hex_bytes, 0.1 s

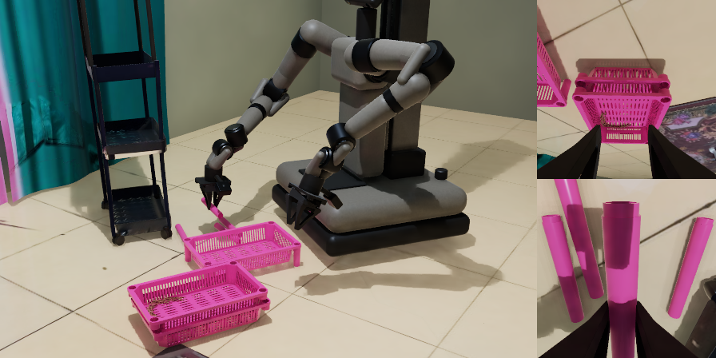R -181 776 1873, -7 100 -3, -90 -7 -43, 19. L 67 667 1497, -39 89 -21, 47 0 -88, 37. Camera 881, 0 34 94, 100 0 0

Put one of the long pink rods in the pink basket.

87982D7F67DF7F977DFFF800800800800800800950
